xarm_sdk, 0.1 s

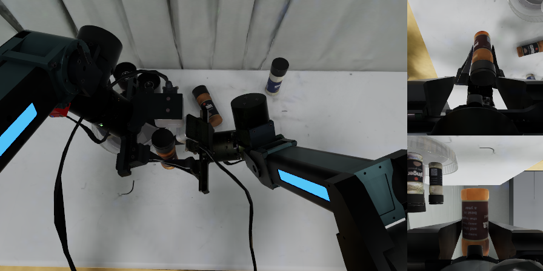R 386 83 148, -2 96 -27, -100 -2 1, 37. L 374 90 226, -1 -49 -87, 100 5 -3, 64. Camera 149 1 719, 44 2 -90, 3 -100 -1
right.set_servo_cartesian([386.3, 83.3, 148.4, 178.2, 74.2, -90.5])
right.set_gripper_position(380)
left.set_servo_cartesian([374.1, 89.9, 225.5, -177.7, 29.6, 93.9])
left.set_gripper_position(646)

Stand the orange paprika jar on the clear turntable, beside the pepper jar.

right.set_servo_cartesian([386.7, 83.3, 149.9, 179.8, 74.4, -88.8])
right.set_gripper_position(189)
left.set_servo_cartesian([382.1, 85.5, 222.3, -180.6, 30.2, 91.8])
left.set_gripper_position(660)
